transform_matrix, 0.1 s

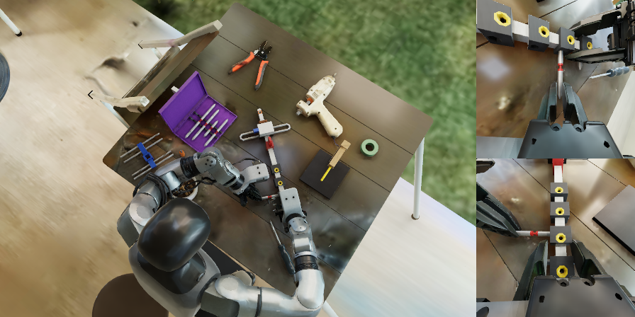R 321 -103 15, 44 56 -70, 78 -63 -2, 33. L 281 -39 18, 16 -64 -75, -59 -67 45, 7. Camera 51 -151 1237, 23 19 -96, 61 -79 -1
right matrix: 0.453 0.776 0.439 0.321 0.540 -0.631 0.558 -0.103 0.710 -0.015 -0.704 0.015; gripper: 0.033
left matrix: 0.793 -0.587 0.162 0.281 -0.366 -0.672 -0.644 -0.039 0.487 0.451 -0.748 0.018; gripper: 0.007

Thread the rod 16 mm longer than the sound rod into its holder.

right matrix: 0.449 0.782 0.432 0.319 0.540 -0.623 0.566 -0.100 0.712 -0.021 -0.702 0.015; gripper: 0.032
left matrix: 0.799 -0.574 0.179 0.297 -0.343 -0.680 -0.648 -0.050 0.494 0.456 -0.740 0.019; gripper: 0.000
